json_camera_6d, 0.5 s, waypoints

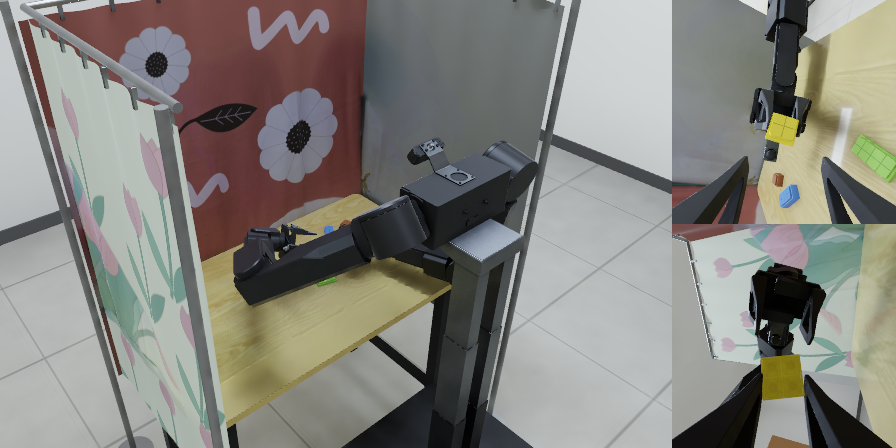R -1 61 1913, -82 5 -56, -18 92 35, 32. L -73 59 1880, 93 5 37, -12 98 15, 57. Camera 1269, 0 -83 -56
{"right": {"position": [-0.001, 0.061, 1.913], "rotation": [-0.537, -0.390, 0.748, -0.180, 0.919, 0.350], "gripper": 0.032}, "left": {"position": [-0.073, 0.059, 1.880], "rotation": [0.356, 0.181, -0.917, -0.117, 0.982, 0.149], "gripper": 0.057}}

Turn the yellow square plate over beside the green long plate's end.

{"right": {"position": [0.009, 0.067, 1.900], "rotation": [-0.547, -0.332, 0.768, -0.200, 0.943, 0.265], "gripper": 0.000}, "left": {"position": [-0.058, 0.056, 1.876], "rotation": [0.244, 0.313, -0.918, -0.225, 0.939, 0.260], "gripper": 0.057}}
